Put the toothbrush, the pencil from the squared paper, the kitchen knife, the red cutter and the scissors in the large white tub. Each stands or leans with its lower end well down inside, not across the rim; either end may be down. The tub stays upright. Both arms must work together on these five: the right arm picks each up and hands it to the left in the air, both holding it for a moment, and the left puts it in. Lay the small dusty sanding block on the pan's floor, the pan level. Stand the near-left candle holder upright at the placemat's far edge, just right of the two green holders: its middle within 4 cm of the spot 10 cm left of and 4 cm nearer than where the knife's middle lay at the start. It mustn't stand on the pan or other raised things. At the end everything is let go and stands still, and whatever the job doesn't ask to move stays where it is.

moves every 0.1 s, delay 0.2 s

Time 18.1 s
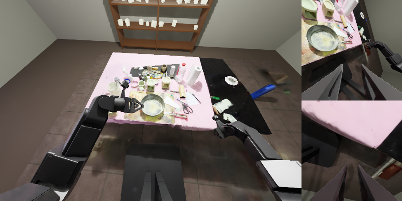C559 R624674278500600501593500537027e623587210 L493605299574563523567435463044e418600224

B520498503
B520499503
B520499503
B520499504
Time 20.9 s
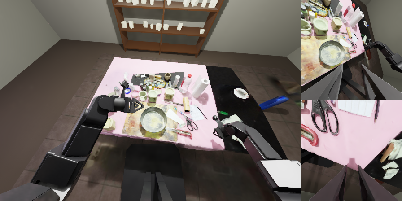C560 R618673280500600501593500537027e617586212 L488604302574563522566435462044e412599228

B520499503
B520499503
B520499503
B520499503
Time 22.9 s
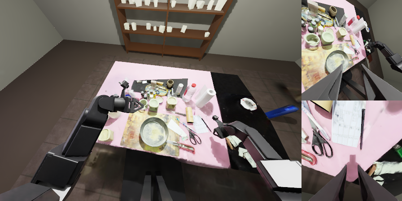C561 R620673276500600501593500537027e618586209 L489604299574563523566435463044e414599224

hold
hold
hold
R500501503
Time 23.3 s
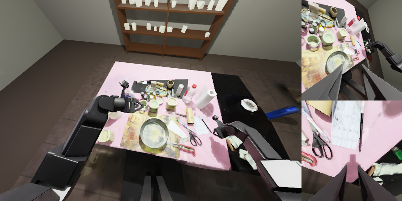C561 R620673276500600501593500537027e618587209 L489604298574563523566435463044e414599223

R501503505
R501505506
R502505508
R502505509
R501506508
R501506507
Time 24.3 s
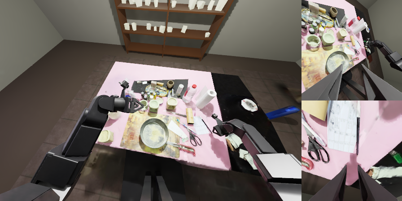C561 R621676280500600501593500537027e618587214 L489604298574563523566435463044e414599223

R499505507
R499506507
R499507507
R498507507
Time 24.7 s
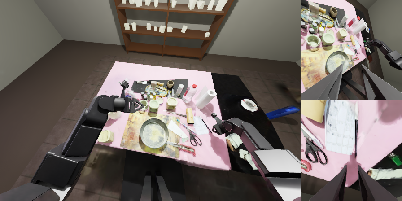C561 R622677282500600500593500538027e618587217 L489604298574563523566435463044e414599223

R497507507
R496507507
R495507507
R494509505
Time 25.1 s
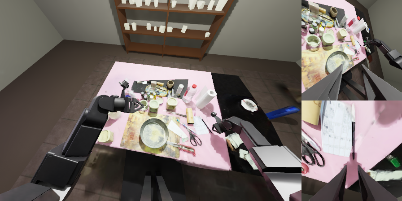C561 R624679284501600500593499538027e618588220 L489604298574563523566435463044e414599223

R493511504
R492511504500499502500
R493511504
R494510504
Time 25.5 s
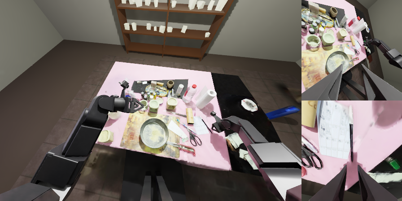C561 R624681286501600501592499538027e618588224 L489604298574563523566435463044e414599223

R494510504
R492509504
R492510502
R492511501
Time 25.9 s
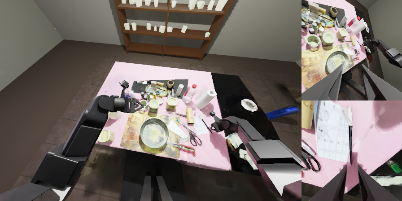C561 R625683287500600501592499539027e617588226 L489604298574563523566435463044e414599223

R491511501
R492511502
R492511502
R492510501
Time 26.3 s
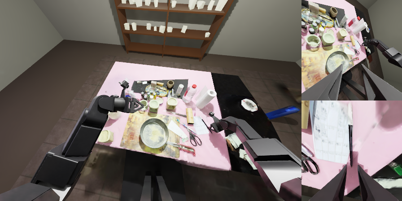C561 R625686287500600501592500539027e617588229 L489604298574563523566435463044e414599223

R492510501
R492509502
R492508502
R492508502
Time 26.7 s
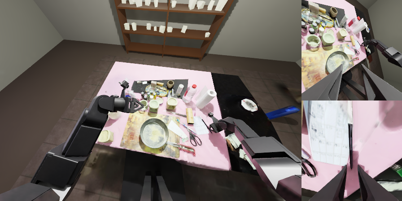C561 R625689287500600501592500539027e616589231 L489604298574563523566435463044e414599223

R491508501
R491508502
R491508503
R492508503
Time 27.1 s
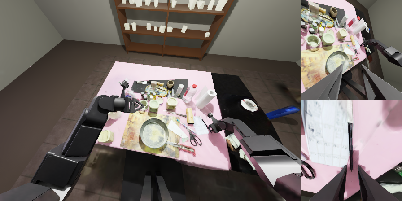C561 R625691287500600501592500539027e615589233 L489604298574563523566435463044e414599223

R492508502
R492508501
R491508502
R491508503
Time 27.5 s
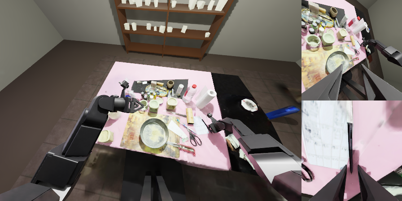C561 R625692287500600501592500539027e615589235 L489604298574563523566435463044e414599223

R491508503
R491508502
R491506501
R492504502
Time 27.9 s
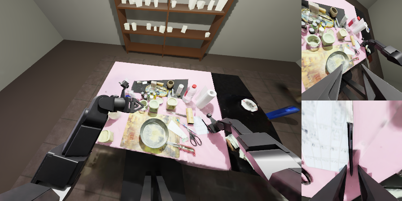C561 R625694287500600501592500539027e614589237 L489604298574563523566435463044e414599223

R492504502
R492504502
R491503502
R491503502
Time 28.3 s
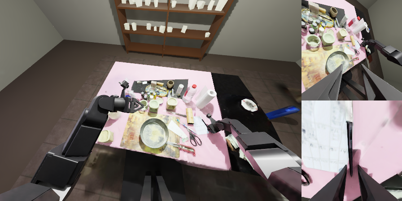C561 R625695287500600501592500538028e614589238 L489604298574563523566435463044e414599223

R500500500500500500500
R500500500
R500499500
R500498500
R500497500
R500496501
R501497501
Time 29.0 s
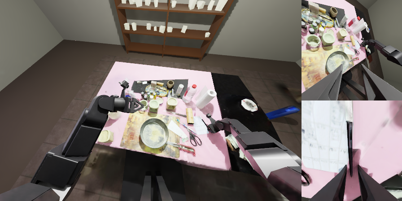C561 R625695287500600500592500538028e614589238 L489604298574563523566435463044e414599223

R501497501
R501497500
R499497502 L501500500
R496496504502500501500 L502501500
R496497504502500501472 L504503500
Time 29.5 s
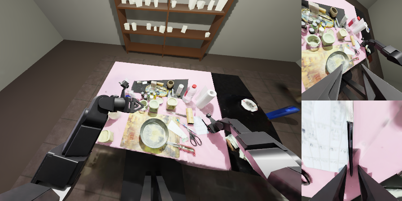C561 R625695287500600500592500539028e614589238 L489604298574563523566435463044e414599223

R498497503501500501472 L505504501e493495507
R499498501501500501486 L506506501e492494508
R500498502501500501494 L502507500
R500485501500500500494 L501507502
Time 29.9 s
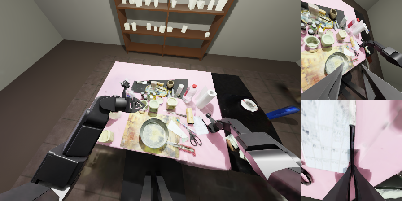C561 R624694288500600501592500539007e614590237 L490604299575562524566435463044e413599224

R501471501500500500494 L503507501
R502462503504498501494 L504507501
R509456504505498500494 L505506501
R510454505506497499494 L504505502e499498505
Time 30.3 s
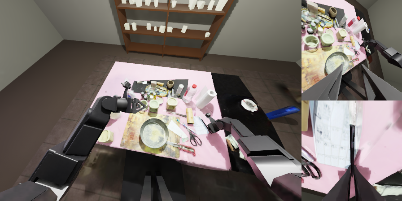C561 R620689286497600498592503538007e614590231 L491606299574563523566435463044e412598225

R505469506505497499494 L503504501e497498505
R501471502505496501494 L503503501
R498465498506495504494 L501505501
R503458494508493503494 L502506501
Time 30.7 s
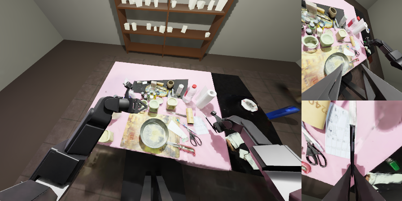C561 R621676286496600503591503540007e619587220 L493607299575562523566435462044e412598226

R507471498506495501494 L501505501
R491479503506495501494 L502504501
R474482505507494504494 L503504501
R467481502508492506494 L504505501
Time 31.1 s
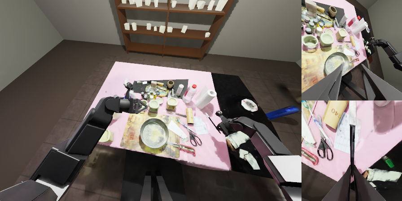C561 R620666284490599509589504546007e622583211 L493608299574563523566435463044e412598226

R464487502507493506494 L504505502
R460491504507494506494 L504505502
R457492505507494506494 L504505502
R473494502504496503494 L503503501
